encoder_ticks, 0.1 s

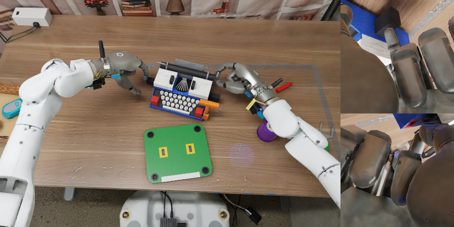R joints -34 -41 -42 -70 3 15 -2, 659 -131 81, 22 73 -64, -96 29 -1, 0, tips -51 -160 223, -53 -164 224, -30 -138 134, -6 -138 134, 8 -149 123. L joints 24 24 19 -62 53 -38 -30, 634 125 72, -5 -17 -98, 96 -28 0, 43, tips -68 139 222, -69 195 223, -35 150 122, -17 156 123, 5 158 114. Camera 182 13 778, 44 1 -90, 1 -100 -1
1665,1577,1569,1247,2084,2215,2021,0,-51,-160,223,-53,-164,224,-30,-138,134,-6,-138,134,8,-149,123,2322,2317,2259,1341,2651,1621,1709,43,-68,139,222,-69,195,223,-35,150,122,-17,156,123,5,158,114

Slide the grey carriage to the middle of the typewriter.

1655,1556,1572,1222,2087,2205,2028,0,-51,-160,223,-53,-164,224,-30,-138,134,-6,-138,134,8,-149,123,2321,2317,2260,1340,2651,1619,1709,44,-68,139,222,-69,195,223,-35,150,122,-17,156,123,5,158,114
